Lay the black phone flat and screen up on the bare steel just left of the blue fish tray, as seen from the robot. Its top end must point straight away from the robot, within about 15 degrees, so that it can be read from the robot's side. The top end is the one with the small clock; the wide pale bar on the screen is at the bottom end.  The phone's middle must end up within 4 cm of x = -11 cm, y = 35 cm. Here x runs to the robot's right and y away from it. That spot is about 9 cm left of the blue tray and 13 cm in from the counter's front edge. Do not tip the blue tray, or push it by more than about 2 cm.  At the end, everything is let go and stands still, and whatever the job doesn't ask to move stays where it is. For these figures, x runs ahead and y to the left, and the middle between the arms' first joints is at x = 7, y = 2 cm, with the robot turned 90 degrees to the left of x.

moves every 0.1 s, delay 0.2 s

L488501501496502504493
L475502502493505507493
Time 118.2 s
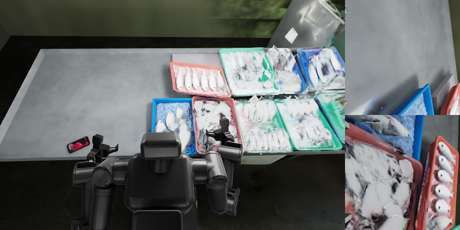C560 R573770391477560577596502528107e570760275 L409768364518558580597504475107e419738241

L465502505491506510494
L462504504490506511500e444485518
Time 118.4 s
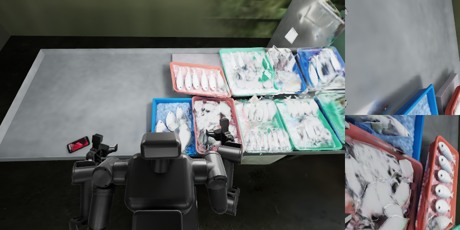C560 R573770391477560577596502528107e570760275 L406769364518561577596506473103e415738242

L471501504493506508500e456483513
L470504502491506508500
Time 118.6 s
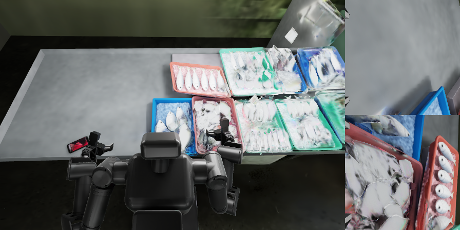C560 R573770391477560577596502528107e570760275 L397770366517569571594512467100e403736246

L466507502489507509500
L470505503492506508500
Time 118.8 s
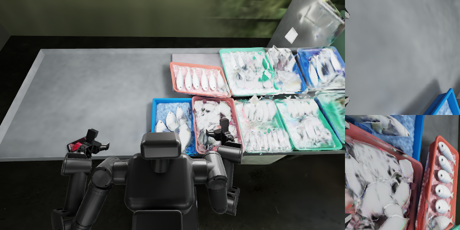C560 R573770391477560577596502528107e570760275 L392771366516574566591514462100e394733250

L471507502492506507500
L468510502490507508500
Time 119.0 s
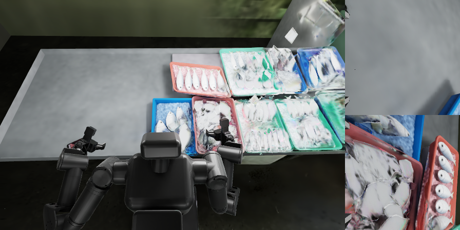C560 R573770391477560577596502528107e570760275 L386771367514578560589517457100e388729253

L472508502491506507500
L472509501491507506500
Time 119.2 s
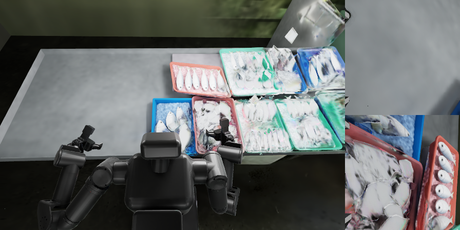C560 R573770391477560577596502528107e570760275 L380773367513583554585519451100e382725256

L468512502490508507500
L472510501491506506500
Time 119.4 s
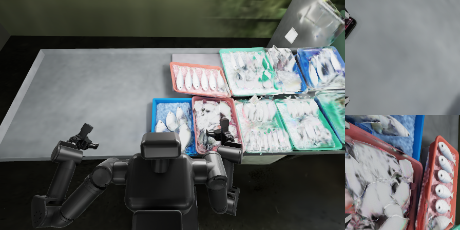C560 R573770391477560577596502528107e570760275 L375775368512587549582519446100e377721260

L474512501491507505500
L469515502489509506500
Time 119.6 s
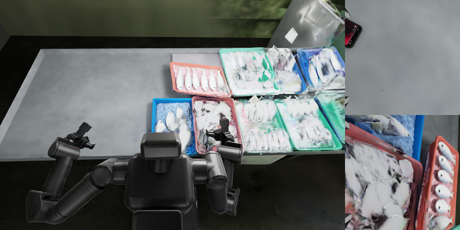C560 R573770391477560577596502528107e570760275 L369777368510590542578519441100e373717264

L473513501491507505500
L475515501491507505500
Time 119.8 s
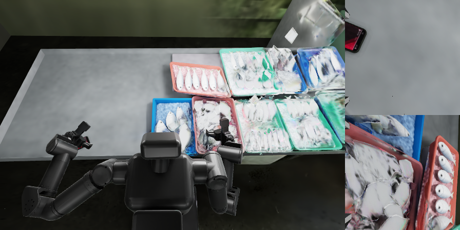C560 R573770391477560577596502528107e570760275 L363780369509593535573518434100e370713268

L472519500489509505500
L476516500490507504500
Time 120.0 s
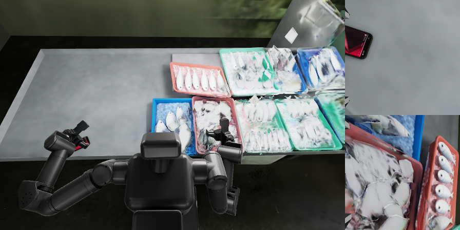C560 R573770391477560577596502528107e570760275 L358782370507595530569517430100e367710273

L477518500490507503500
L477520501490508503500
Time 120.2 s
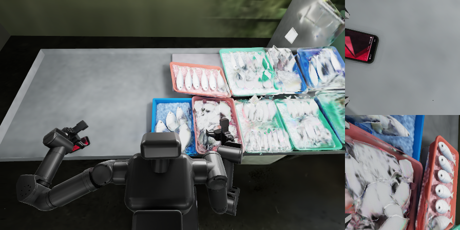C560 R573770391477560577596502528107e570760275 L353786370505597522565514425100e365708278

L477519500491507504500
L487511498494504502500
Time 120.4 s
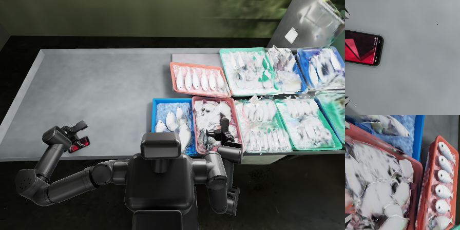C560 R573770391477560577596502528107e570760275 L349790371505599516560510420100e364706284

L491510499495504501500
L491511500495504501500
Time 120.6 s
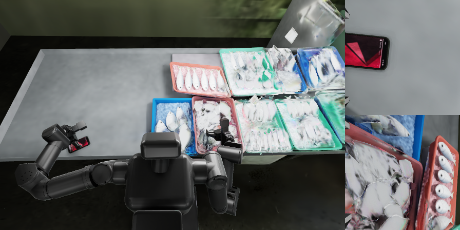C560 R573770391477560577596502528107e570760275 L346792371503599511557507418100e363705288

L490511499495504502500
L492509499496503501500
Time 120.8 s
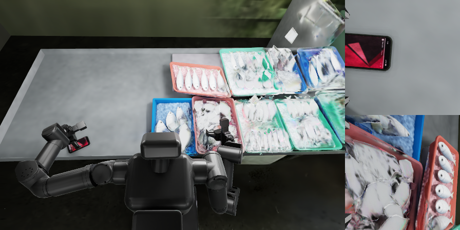C560 R573770391477560577596502528107e570760275 L344794371503600508554505416100e362704291

L494507500497502501500
L495506500497502501500
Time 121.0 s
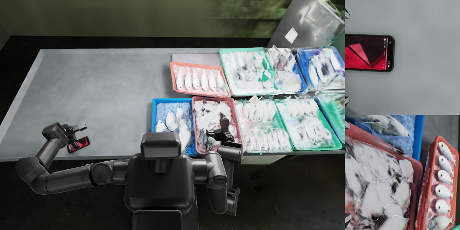C560 R573770391477560577596502528107e570760275 L342796371502600505552503415100e362703294

L496505500498502500500
L496504499498502500500
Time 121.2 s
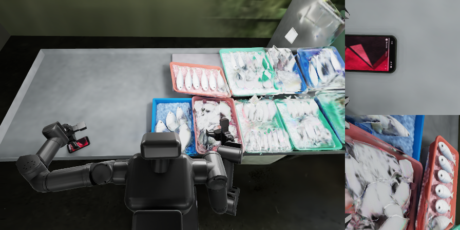C560 R573770391477560577596502528107e570760275 L341797371501600503551502414100e362702296

L496504499
L496505500498501501500
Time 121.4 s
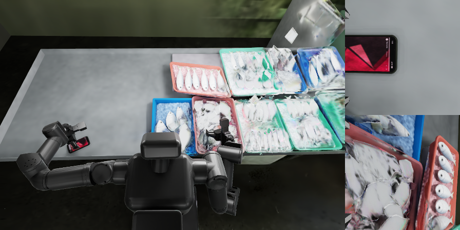C560 R573770391477560577596502528107e570760275 L340798371501600502550501413100e361702297

L497504500
L499502500
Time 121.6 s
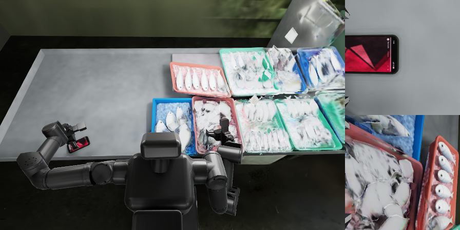C560 R573770391477560577596502528107e570760275 L340799371501600501549500413100e361701299

hold
hold
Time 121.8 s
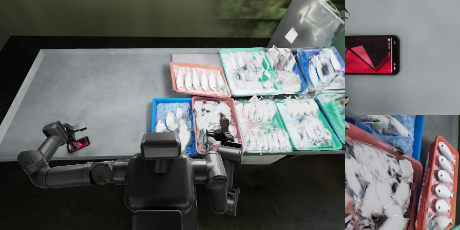C560 R573770391477560577596502528107e570760275 L339799371501600500549500413100e361701299

hold
L499509501499500500492
L497517502499500500492
L496519500499500500494
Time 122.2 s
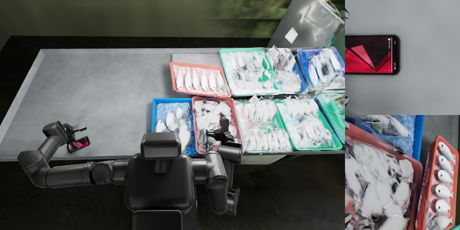C560 R573770391477560577596502528107e570760275 L339800372501600501549500413098e361701301

L496517498
L498514498
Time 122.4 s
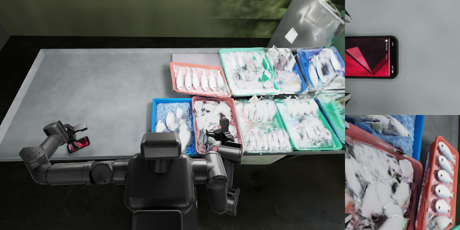C560 R573770391477560577596502528107e570760275 L339804372501600501549500413092e362700305

L499508498
L499506498
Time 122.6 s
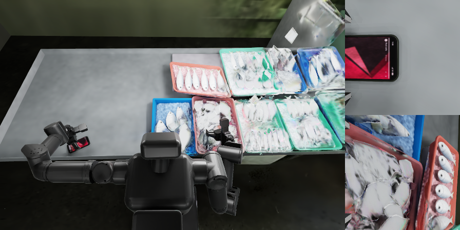C560 R573770391477560577596502528107e570760275 L338807372501600500549500413092e362700307

L499507500
L500507500
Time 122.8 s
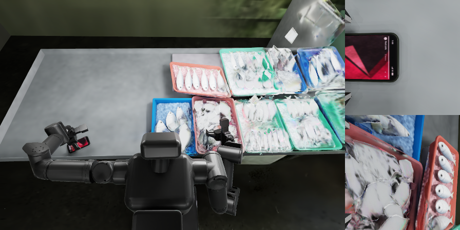C560 R573770391477560577596502528107e570760275 L338808372501600500549500413092e362700309

L500506499
L499506499
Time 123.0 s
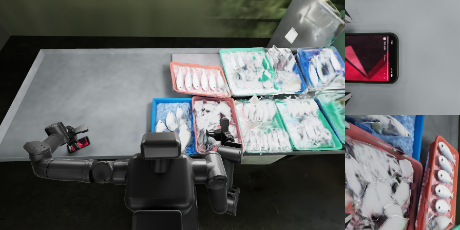C560 R573770391477560577596502528107e570760275 L338809372501600500549500413092e362700310

L499506499
L499505499
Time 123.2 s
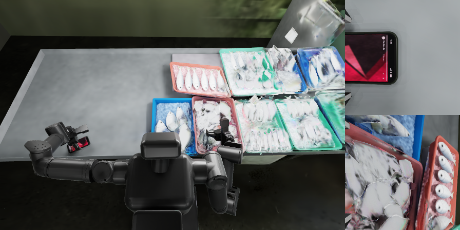C560 R573770391477560577596502528107e570760275 L338810372501600500549500413092e362700311

L500504499
L500502499500500500462
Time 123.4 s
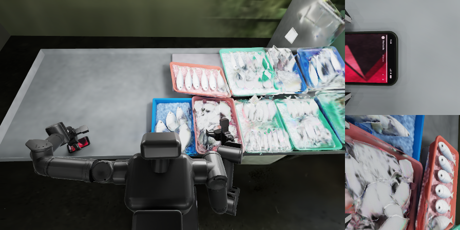C560 R573770391477560577596502528107e570760275 L338812372501600500549500413092e363700312

L500500500500500500462
L500500500500500500472
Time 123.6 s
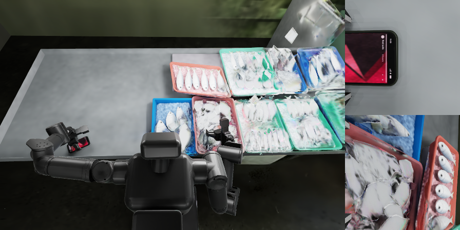C560 R573770391477560577596502528107e570760275 L338812372501600500549499413088e363700312

L500500500500500500481
L500500500500500500481
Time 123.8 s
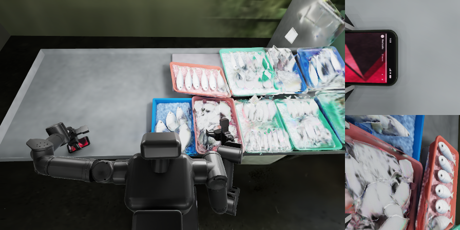C560 R573770391477560577596502528107e570760275 L338812372501600500549499413074e363700312

L500500500500500500481
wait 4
L501495500500499500490
L503490500500497500490
L512482504501493500490
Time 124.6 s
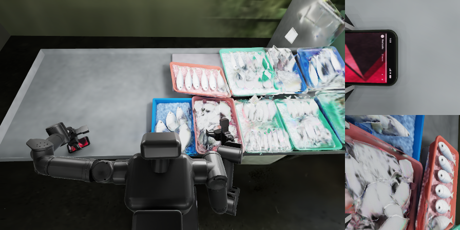C560 R573770391477560577596502528107e570760275 L338812371501600499549499413074e362700311

L522477507501491500490
L532474510502491499490
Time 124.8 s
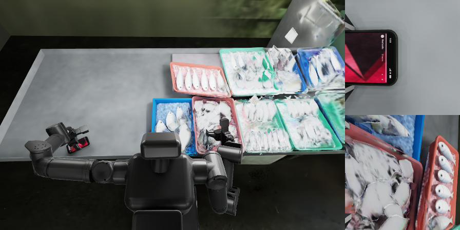C560 R573770391477560577596502528107e570760275 L339809370500600498554499416074e362700308

L536473510502491499490
L536476509502491500490
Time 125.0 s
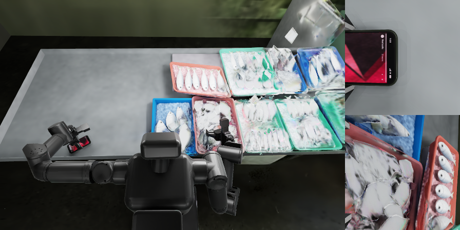C560 R573770391477560577596502528107e570760275 L345804371500600498560499420074e362700304

L536479509502492500490
L526486507501495499490
